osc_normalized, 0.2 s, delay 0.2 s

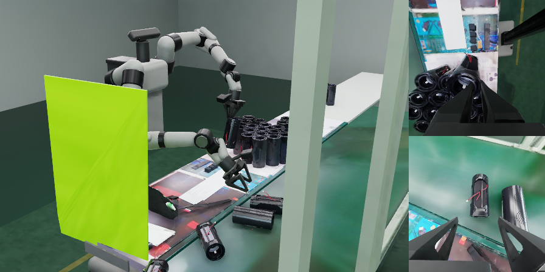R 613 -138 94, 67 24 -70, 34 -94 0, 82. L 316 218 214, -7 -22 -97, -100 9 5, 14. Camera 1313 -1445 828, -53 77 -34, 82 57 0

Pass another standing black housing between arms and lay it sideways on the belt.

[-0.077, -0.020, 0.089, 0.000, 0.000, 0.000, -0.85, 0.035, -0.073, 0.088, -0.205, 0.081, 0.060, 1.00]
